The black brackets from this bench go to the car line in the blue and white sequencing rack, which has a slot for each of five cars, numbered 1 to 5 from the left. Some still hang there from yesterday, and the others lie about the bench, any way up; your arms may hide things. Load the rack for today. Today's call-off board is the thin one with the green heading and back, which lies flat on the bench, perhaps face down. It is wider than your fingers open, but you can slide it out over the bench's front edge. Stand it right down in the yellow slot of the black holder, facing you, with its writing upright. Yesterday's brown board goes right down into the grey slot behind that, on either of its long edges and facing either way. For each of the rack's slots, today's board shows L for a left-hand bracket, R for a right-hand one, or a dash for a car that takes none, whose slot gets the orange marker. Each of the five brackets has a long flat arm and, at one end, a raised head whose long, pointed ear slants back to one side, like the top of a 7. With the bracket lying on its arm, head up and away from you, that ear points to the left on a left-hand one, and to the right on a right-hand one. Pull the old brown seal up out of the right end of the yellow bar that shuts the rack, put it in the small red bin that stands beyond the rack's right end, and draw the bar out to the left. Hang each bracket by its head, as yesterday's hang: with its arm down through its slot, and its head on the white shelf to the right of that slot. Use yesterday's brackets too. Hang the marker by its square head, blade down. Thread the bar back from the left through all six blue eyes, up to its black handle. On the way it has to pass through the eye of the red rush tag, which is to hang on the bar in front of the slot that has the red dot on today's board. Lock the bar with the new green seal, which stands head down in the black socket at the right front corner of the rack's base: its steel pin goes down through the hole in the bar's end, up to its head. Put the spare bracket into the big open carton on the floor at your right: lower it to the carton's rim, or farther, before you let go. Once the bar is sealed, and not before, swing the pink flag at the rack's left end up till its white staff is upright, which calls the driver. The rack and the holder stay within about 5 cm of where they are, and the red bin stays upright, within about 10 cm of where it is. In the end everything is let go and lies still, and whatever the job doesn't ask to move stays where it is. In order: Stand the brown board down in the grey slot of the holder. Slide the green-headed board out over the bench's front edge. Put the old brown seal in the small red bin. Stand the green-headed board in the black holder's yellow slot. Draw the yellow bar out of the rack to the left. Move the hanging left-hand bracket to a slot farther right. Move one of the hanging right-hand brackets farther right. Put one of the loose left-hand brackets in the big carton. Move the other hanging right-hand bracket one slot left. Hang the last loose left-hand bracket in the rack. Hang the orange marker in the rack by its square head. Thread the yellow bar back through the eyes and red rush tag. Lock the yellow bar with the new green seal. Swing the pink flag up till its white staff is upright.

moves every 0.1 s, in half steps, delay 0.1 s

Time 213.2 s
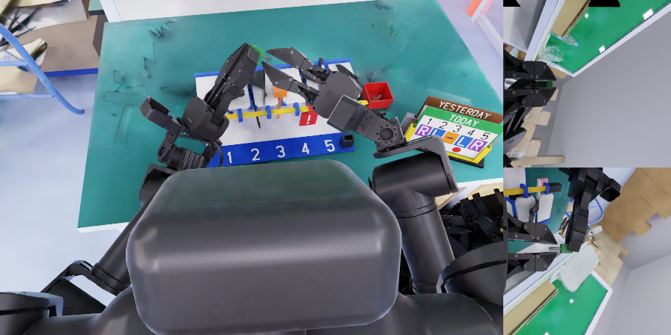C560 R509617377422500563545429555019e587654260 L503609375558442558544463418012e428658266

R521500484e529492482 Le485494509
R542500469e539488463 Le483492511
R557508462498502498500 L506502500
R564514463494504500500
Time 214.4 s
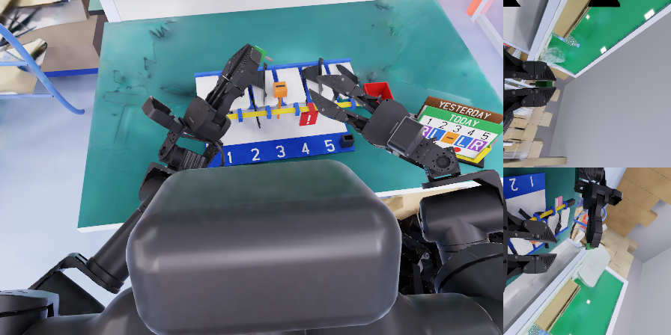C560 R534627368426506567553443563022e596650241 L505610375559444558545463419012e425656269

R544534503486508505500 L520508503501500508490
R542534501484506505500 L530516506499500512490
R552540502480508507500 L549526509497500518490
R562548504478510508500 L557528510495500520490
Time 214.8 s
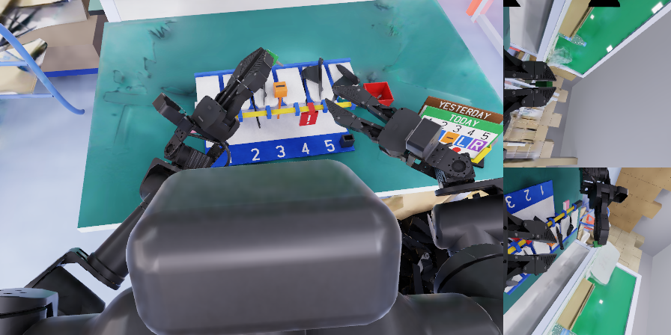C560 R544634368429511569558454567022e597648237 L512614376564451559548467419012e425655271

R542532503486506505500e511490489 L536516505497500512490
R544532503486508505500e515488491 L536516503499502514490
R554542502480508505500 L551526508497500520490
R562550502476510506500 L559530510496500522490
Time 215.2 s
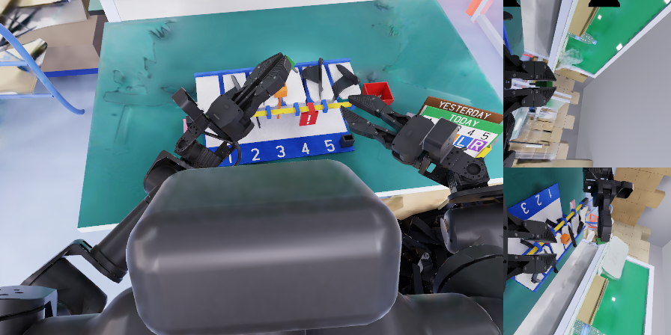C560 R553642368432517571563465569022e599647235 L521619378570461560552471420012e426654274

R542532501486506505500 L540518503497502514490
R542532501486506505500 L538516503499502514490
R554540502480508507500 L551526508497500520490
R562546504478510508500 L561528508498500522490
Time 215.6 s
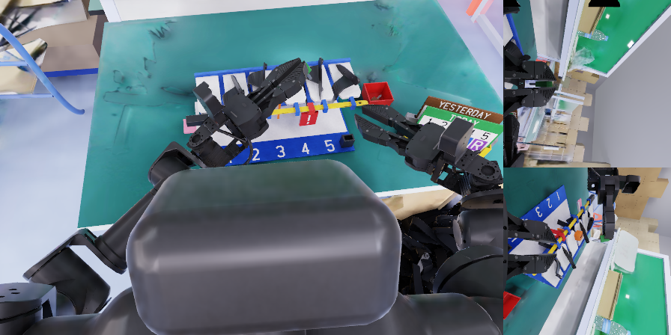C560 R562649368434523572568477570022e600646234 L530624380574472561556476421012e428653278

R542530503486506505500 L538516503499500512490
R542530501486506505500 L540518505499502514490
R552538500482508505500 L555532510496500522490e507478540
R558542502480510505500e523486506 L563528510498500522490e511474545
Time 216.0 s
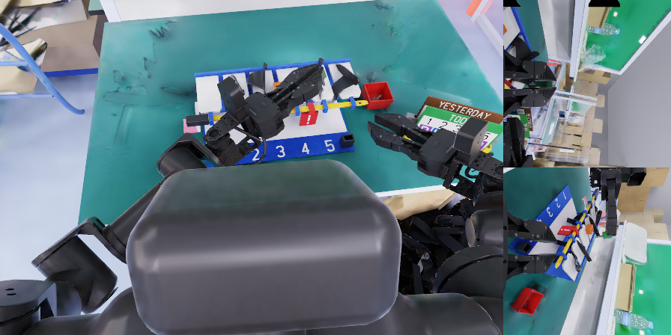C560 R572657368436528572572489569022e602645234 L540630382577483561559482421012e430651283

R546532503484506505500e523486506 L565528505498502524490
R536528501488504503500 L565534507496502526490
R530522502490504503500 L561528510498502522490
R518510503494504502500 L555526508499500520490
